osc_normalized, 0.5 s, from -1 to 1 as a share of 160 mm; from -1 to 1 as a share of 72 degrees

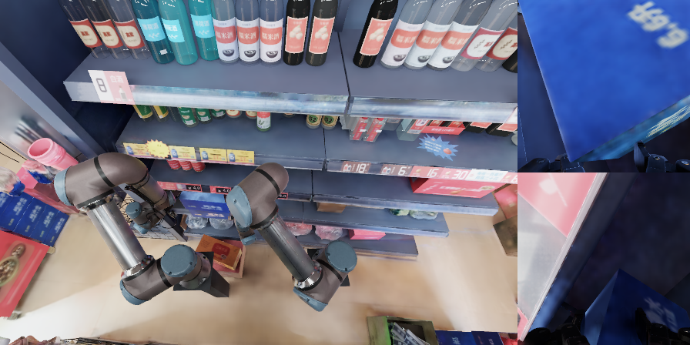R 427 166 -396, 93 37 -3, 17 -49 -85, 55. L 462 432 -395, 81 -59 -4, 26 41 -87, 54. Camera -196 -11 729, 55 1 -83, -2 -100 -2

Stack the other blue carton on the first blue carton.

[-0.003, 0.003, -0.023, 0.000, 0.000, 0.000, -0.23, -0.001, 0.003, -0.025, -0.002, -0.012, 0.001, -0.23]
